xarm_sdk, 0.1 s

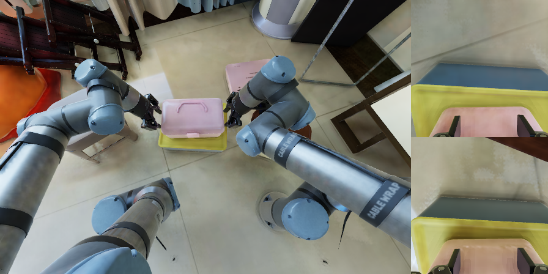R 373 -76 142, -1 34 -94, -100 -3 0, 63. L 362 204 139, 1 -34 -94, 100 3 0, 63. Camera 79 7 766, 31 1 -95, 1 -100 0
right.set_servo_cartesian([372.6, -75.8, 142.3, -179.9, 20.1, -88.2])
right.set_gripper_position(612)
left.set_servo_cartesian([361.7, 204.4, 139.3, -179.7, 19.9, 92.0])
left.set_gripper_position(615)

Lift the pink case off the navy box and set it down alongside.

right.set_servo_cartesian([371.5, -71.7, 140.3, -179.9, 20.0, -88.2])
right.set_gripper_position(615)
left.set_servo_cartesian([362.0, 200.3, 138.1, -179.8, 20.0, 91.9])
left.set_gripper_position(608)
